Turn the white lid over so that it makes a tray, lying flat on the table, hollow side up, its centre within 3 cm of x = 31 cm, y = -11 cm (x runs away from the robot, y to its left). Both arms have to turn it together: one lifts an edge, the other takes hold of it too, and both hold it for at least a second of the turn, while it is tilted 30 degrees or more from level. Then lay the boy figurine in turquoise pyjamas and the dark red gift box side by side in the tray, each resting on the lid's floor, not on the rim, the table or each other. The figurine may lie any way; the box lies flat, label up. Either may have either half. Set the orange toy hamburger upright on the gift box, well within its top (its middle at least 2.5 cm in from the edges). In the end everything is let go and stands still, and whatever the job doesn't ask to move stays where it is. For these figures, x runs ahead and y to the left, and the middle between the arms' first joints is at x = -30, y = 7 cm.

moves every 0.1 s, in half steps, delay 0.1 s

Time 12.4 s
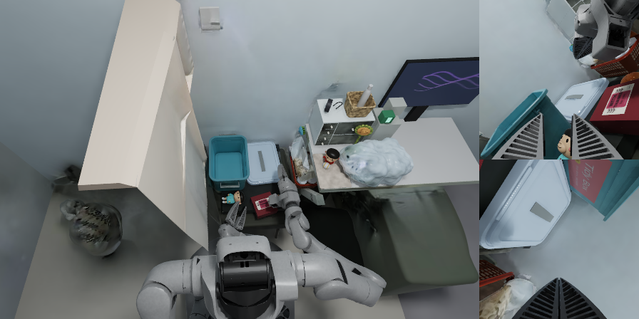C557 R554799435492526596442420517000e607762283 L506802384529510595567569473036e447756232

R484528515470512521500
R483528517470512521500
R483524519471512522500
R485526519471512522500
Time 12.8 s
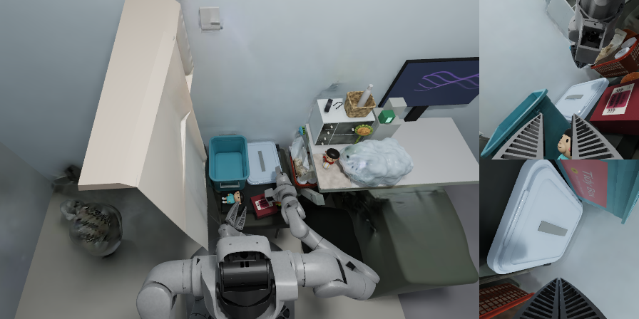C557 R551807438494546588457419540000e603765290 L506802384529510595567569473036e447756232

R485526519470512521500
R485528519470512521500
R484524521470512521500
R485526519471512519500
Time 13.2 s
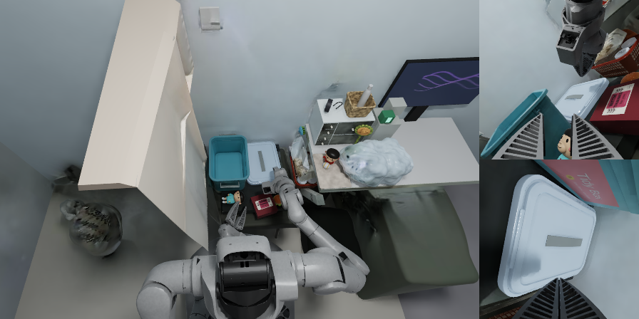C557 R549814440494564576473425561000e596769300 L506802384529510595567569473036e447756232

R487524521474512519500
R493512515484508512500
R497510511494504506500
R498518504
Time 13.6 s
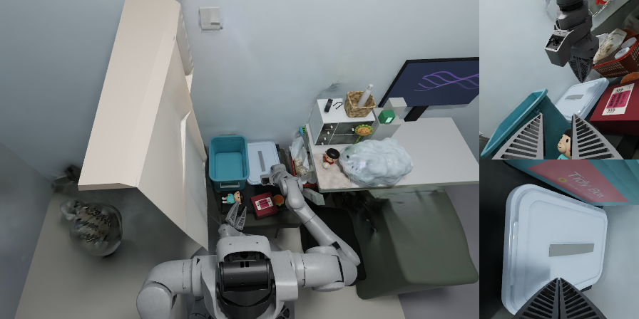C557 R547819442491574566484433573000e591771309 L506802384529510595567569473036e447756232

R497522503497502503500
R496520501
R496516501e507494510
R497510500499500501500e512492510
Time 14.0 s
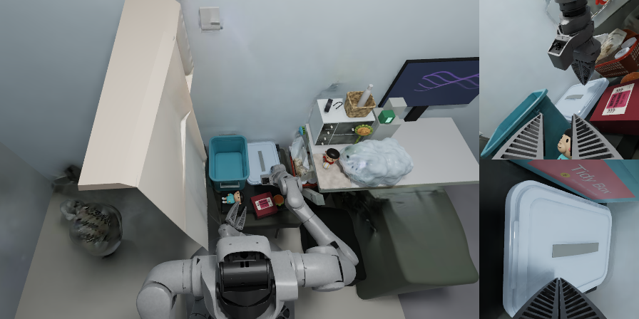C557 R547823443491575565485434574000e590771310 L506802384529510595567569473036e447756232

R506506503
R503508503
R500514500
R499514499
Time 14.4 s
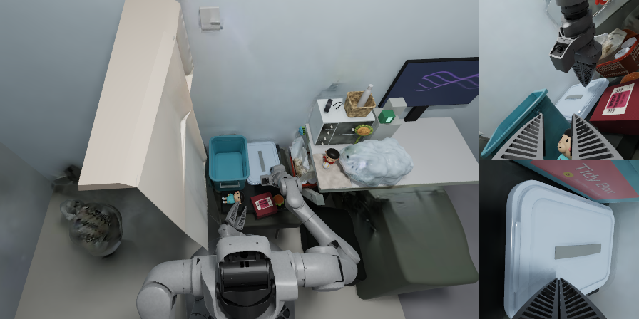C557 R547824443491575566486434574000e591770310 L506802384529510595567569473036e447756232

R496510498
R494506497
R496504498
R497504497
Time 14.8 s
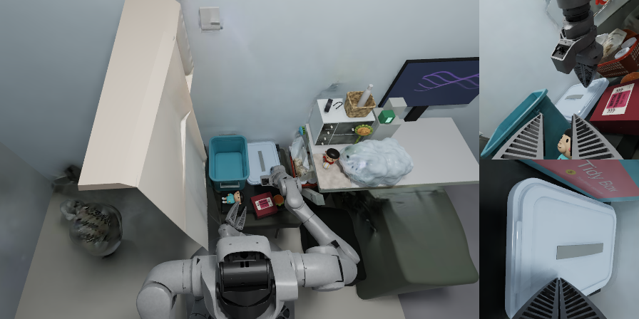C557 R547825443491575565486434574000e591770310 L506802384529510595567569473036e447756232

R496504498
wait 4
R500502500
R500504500
R500506500
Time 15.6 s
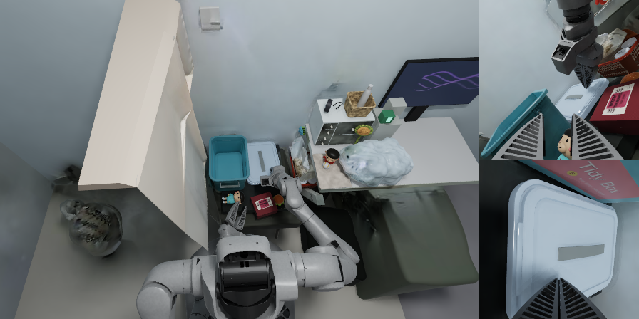C557 R547826443491575565486434574000e591770310 L506802384529510595567569473036e447756232

R500506503
R500506503
R500504503
hold
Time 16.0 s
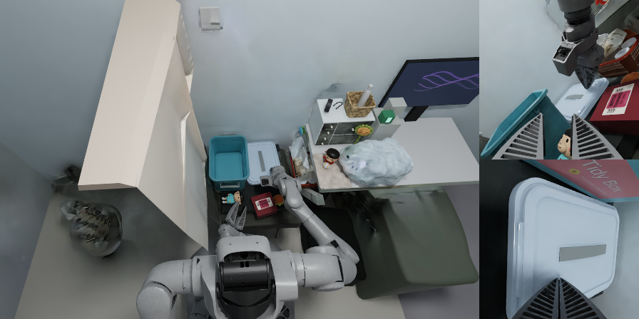C557 R547827443491575565486434574000e590770310 L506802384529510595567569473036e447756232

R498502504
R501504499
R507504490
R515504481
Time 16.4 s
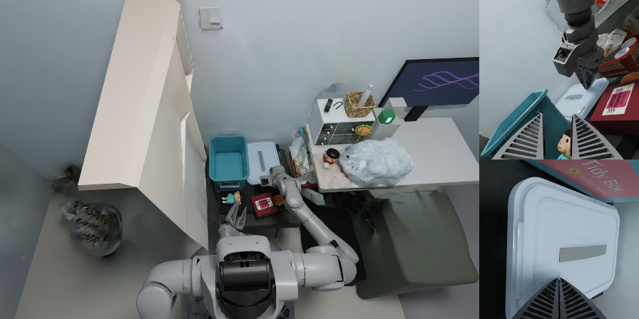C557 R547827444491575565486434574000e591770310 L506802384529510595567569473036e447756232

R518504475e526492484
R519506474e527490482
R523506472
R526508475
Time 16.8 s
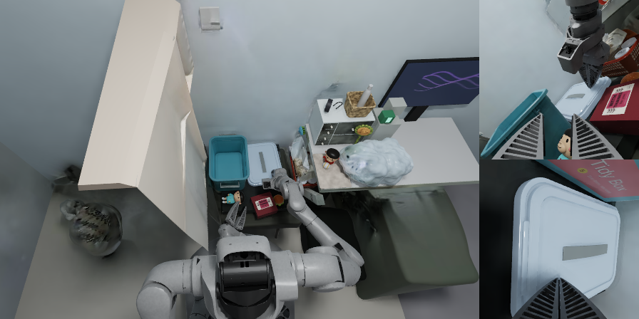C557 R549827440490575566486434573000e594769307 L506802384529510595567569473036e447756232

R529508478
R529508481
R526508486
R522508488
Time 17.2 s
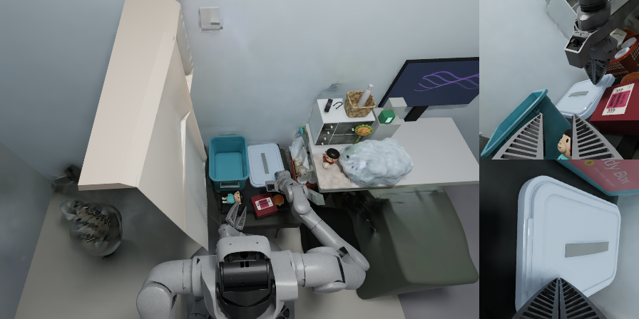C557 R553827437490575566486433573000e598768303 L506802384529510595567569473036e447756232

R516508490
R514506492
R517506492
R517506492
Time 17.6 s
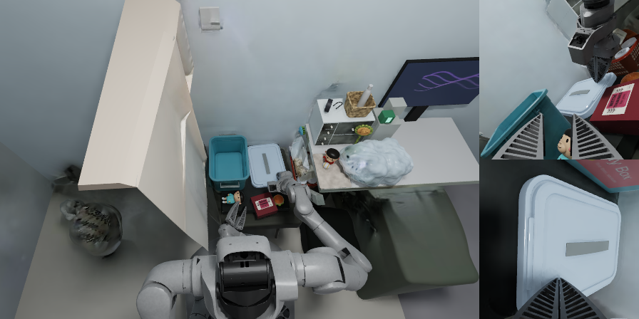C557 R556827437490575566486433573000e599767302 L506802384529510595567569473036e447756232

R519508493
R517506495
R514506495
R511506495
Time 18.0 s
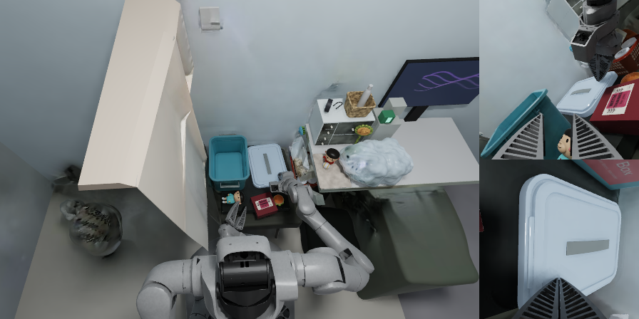C557 R557827436490575566486433573000e600767302 L506802384529510595567569473036e447756232

R509506495
R507508496
R500500500500500500500
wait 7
R502502496
R503502494
R505502487
R508504482
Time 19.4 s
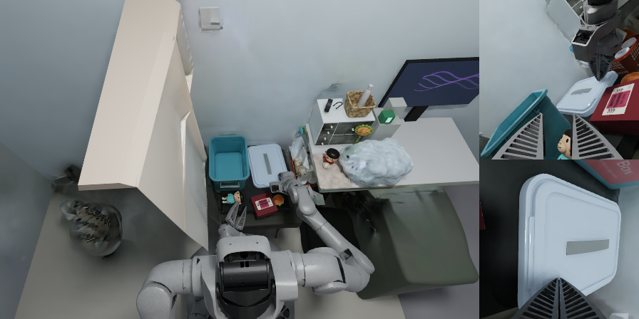C557 R558827436490574566486433573000e601766301 L506802384529509595567569473036e447756232

R510504479
R512506480
R509506486
R510508488
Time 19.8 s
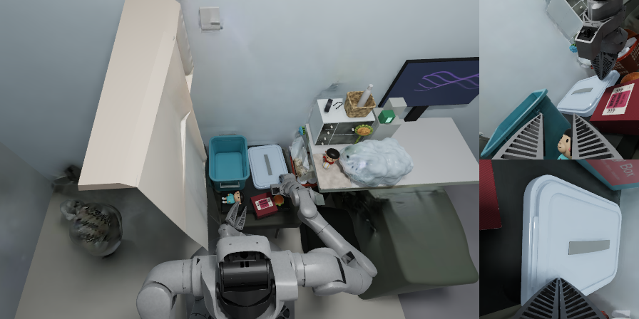C557 R558827433490574566485433573000e602766298 L506802384529509595567569473036e447756232

R512508486
R513508485
R509508486
R510510488
